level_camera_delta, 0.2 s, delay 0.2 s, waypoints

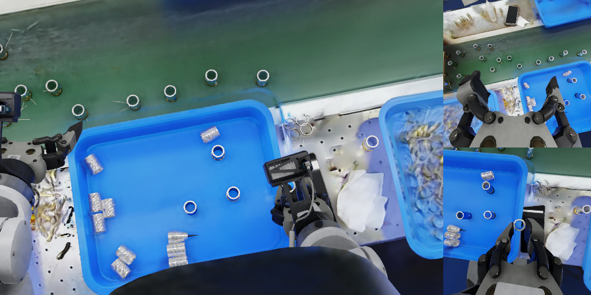R 116 953 152, -20 74 64, 95 0 30, 23. L -280 817 232, 1 59 80, 100 1 -2, 121. Camera 1039, 0 97 23, 100 0 0

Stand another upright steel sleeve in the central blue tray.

R440500470500471500477
